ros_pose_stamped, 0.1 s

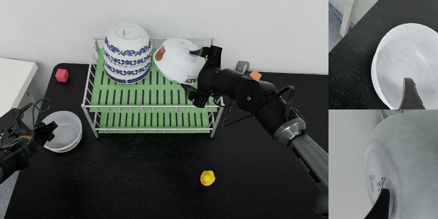R 430 -85 326, 71 50 -50, -67 24 -71, 77. L 340 336 136, 65 10 -75, 50 -80 33, 40. Camera -12 -17 859, 52 0 -85, 1 -100 1
right_pose: {position: {x: 0.4305, y: -0.0847, z: 0.3261}, orientation: {x: -0.612, y: 0.612, z: -0.083, w: 0.493}}
right_gripper: {position: 0.0767}
left_pose: {position: {x: 0.3397, y: 0.3358, z: 0.1358}, orientation: {x: 0.884, y: 0.310, z: 0.344, w: 0.067}}
left_gripper: {position: 0.0400}

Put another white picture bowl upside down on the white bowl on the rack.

right_pose: {position: {x: 0.4599, y: -0.0995, z: 0.3290}, orientation: {x: -0.626, y: 0.570, z: -0.178, w: 0.502}}
right_gripper: {position: 0.0503}
left_pose: {position: {x: 0.3461, y: 0.3628, z: 0.1146}, orientation: {x: 0.906, y: 0.286, z: 0.310, w: 0.026}}
left_gripper: {position: 0.0405}
